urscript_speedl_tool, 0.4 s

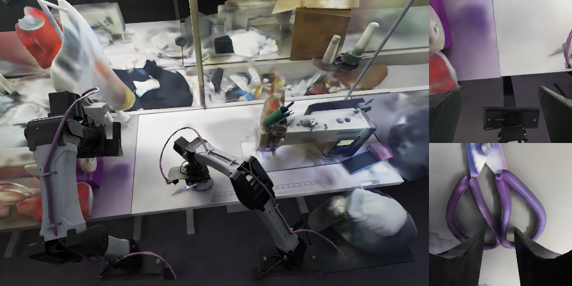R -55 887 408, -10 99 -6, -35 2 94, 35. L -347 595 362, -1 88 48, 100 -1 4, 87. Camera 901, 0 83 56, 100 1 0

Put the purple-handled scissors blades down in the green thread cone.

speedl(in_tool([-0.008, 0.004, -0.065, -0.03, -0.11, 0.49]), a=5) # right
rq_move(127) # right
speedl(in_tool([0.000, 0.000, 0.000, 0.00, 0.00, 0.00]), a=5) # left
rq_move(0) # left
